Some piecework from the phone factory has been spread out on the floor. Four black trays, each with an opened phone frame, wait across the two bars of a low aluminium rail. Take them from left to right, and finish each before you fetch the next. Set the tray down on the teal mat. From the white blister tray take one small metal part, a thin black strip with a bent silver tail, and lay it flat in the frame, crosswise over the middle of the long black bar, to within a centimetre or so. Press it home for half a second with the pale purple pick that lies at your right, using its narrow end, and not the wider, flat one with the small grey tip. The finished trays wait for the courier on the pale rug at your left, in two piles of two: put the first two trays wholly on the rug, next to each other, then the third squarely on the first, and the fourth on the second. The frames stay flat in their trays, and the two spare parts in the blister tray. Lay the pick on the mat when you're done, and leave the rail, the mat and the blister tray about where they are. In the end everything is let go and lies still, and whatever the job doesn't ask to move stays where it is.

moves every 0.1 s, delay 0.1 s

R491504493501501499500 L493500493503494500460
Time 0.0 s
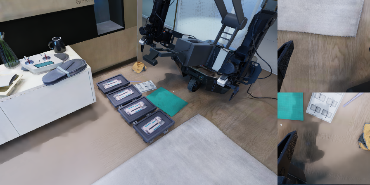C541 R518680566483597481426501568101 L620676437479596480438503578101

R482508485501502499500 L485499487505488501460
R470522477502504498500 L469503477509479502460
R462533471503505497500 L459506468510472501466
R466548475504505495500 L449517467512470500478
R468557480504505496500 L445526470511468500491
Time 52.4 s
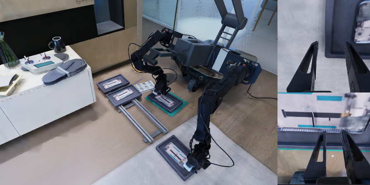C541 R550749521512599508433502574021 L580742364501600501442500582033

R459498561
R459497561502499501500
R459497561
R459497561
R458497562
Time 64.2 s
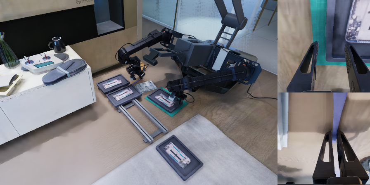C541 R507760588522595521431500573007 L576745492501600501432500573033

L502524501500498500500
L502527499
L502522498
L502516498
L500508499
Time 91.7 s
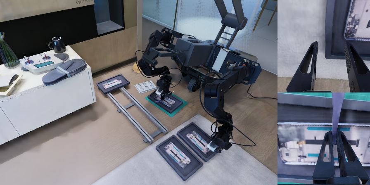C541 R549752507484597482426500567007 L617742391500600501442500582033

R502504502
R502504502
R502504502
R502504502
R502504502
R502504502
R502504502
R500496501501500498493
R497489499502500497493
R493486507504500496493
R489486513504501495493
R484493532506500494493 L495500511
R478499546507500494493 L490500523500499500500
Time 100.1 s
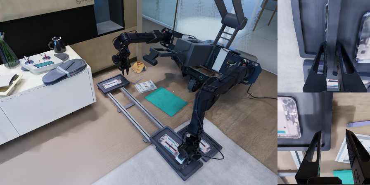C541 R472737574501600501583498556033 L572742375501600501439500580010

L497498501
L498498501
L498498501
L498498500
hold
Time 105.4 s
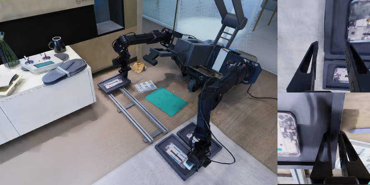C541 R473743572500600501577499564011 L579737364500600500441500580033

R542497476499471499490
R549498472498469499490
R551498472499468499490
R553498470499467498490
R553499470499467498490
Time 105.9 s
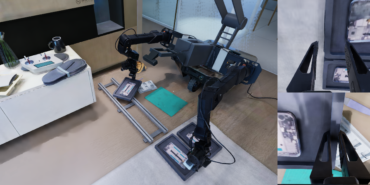C541 R492742561499600502532498595011 L579737364500600500441500580033

R553500472499467498490
R555500473499467497490
R554500472499467497490
R554500472499467497490
R553500473499468497490
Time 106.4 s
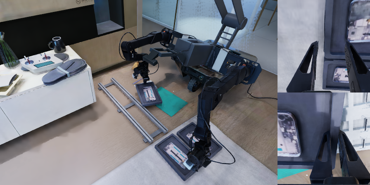C541 R516743547498600502471498596011 L579737364500600500441500580033

R552500474499469498490
R541505479499476498490
R531509483499482498490
R515522491499491499490
R507532495499497499490
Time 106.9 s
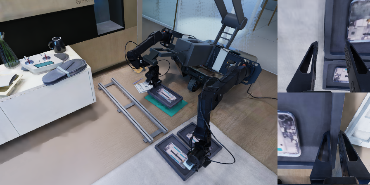C541 R535746537500600501433499574011 L579737364500600500441500580033

R501529500
R497521502
R499510502
R498504501
R499501501
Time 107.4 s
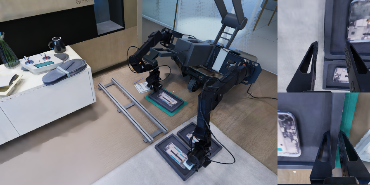C541 R536755536500600500432500573011 L579737364500600500441500580033

hold
R499500502
R499500502
hold
hold
hold
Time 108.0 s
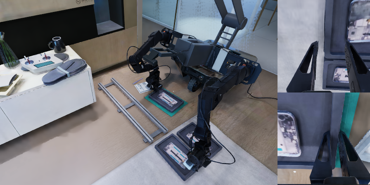C541 R537756536501600500432500573011 L579737364500600500441500580033

hold
R500500500500500500523
R500499500500500500523
R499489501500500500518
R498479502
R490482511501504500489
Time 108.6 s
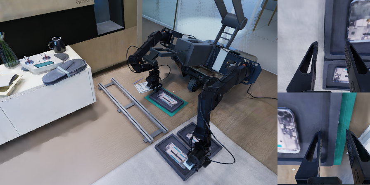C541 R536754537501600501431500573033 L579737364500600500441500580033

R484490519501507499488
R472498536502511499493
R462502549503515499500
R457503555504516499500
R457503554504516500500
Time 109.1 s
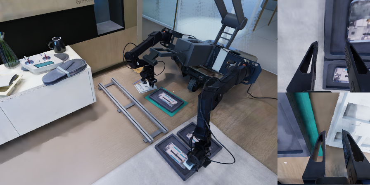C541 R526751550507600500445503583022 L579737364500600500441500580033

R466502543504513501500
R475501532503509501500
R487501516502504500500
R494500507
R497500501
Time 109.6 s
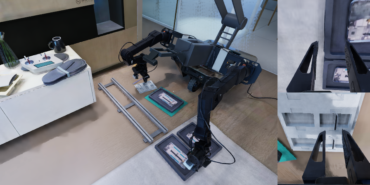C541 R515752566509600503459501591022 L579737364500600500441500580033

R497500499
R498501500
R498501500
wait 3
R500510501
R501520502
R501521502
R502516502
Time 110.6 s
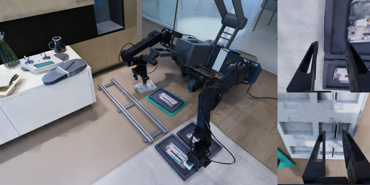C541 R514756566507600503459500591022 L579737364500600500441500580033

R501508501
R502503501
hold
hold
R501501501500500500478
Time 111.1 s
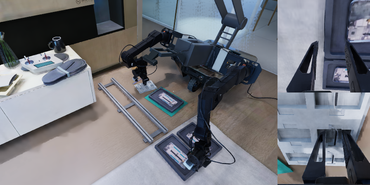C541 R514759566507600503459500591022 L579737364500600500441500580033

R501501501500500500478
R501500500500500500490
R501500500500500500490
R501500500500500500490
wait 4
R500489500
R500478500
R504470494499499500490
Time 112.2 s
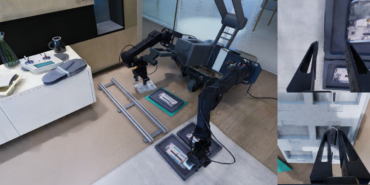C541 R515757567507600504459499591011 L579737364500600500441500580033

R507468488
R519478474499496499490
R528489461499494499490
R538496449497493498490
R541499443497493498490
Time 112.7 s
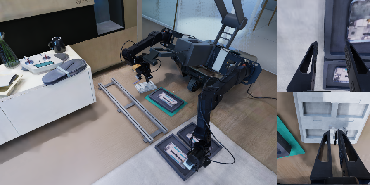C541 R522747558505600507454496589011 L579737364500600500441500580033

R543500440497493498490
R544501440496493498490
R544501441497493498490
R545501443498492498490
R541500444497493498490
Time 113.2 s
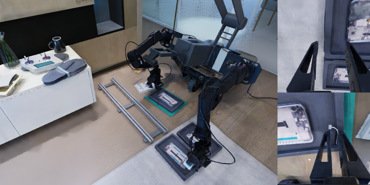C541 R541748532504600507443497582011 L579737364500600500441500580033

R539500447497494498490
R530500460498495499490
R522500470498497499490
R511500484
R504499493
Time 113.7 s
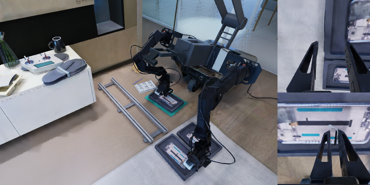C541 R555749513505600505436499577011 L579737364500600500441500580033

R501499498
R501499498
R501499498
R501499498
hold
hold
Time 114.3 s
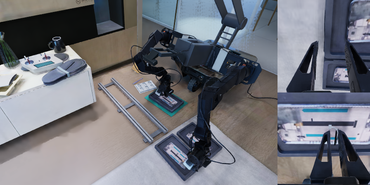C541 R556748512505600505436500577011 L579737364500600500441500580033

hold
R502508499500499500490
R505516500
R505518501
R501516503
R498509501
R497505501
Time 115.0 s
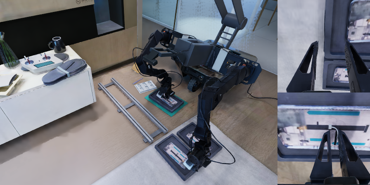C541 R559753512506600504435501576011 L579737364500600500441500580033

R498502501
R498502502
R498502502
R498502502
R499501501
hold
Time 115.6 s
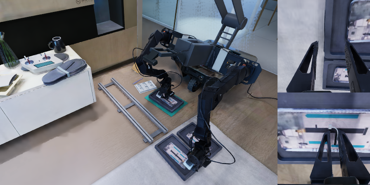C541 R558754512505600504435500576011 L579737364500600500441500580033

hold
R500500501500499500514
R500500501500499500511
R499490501500500500507
R499480502
R491481511
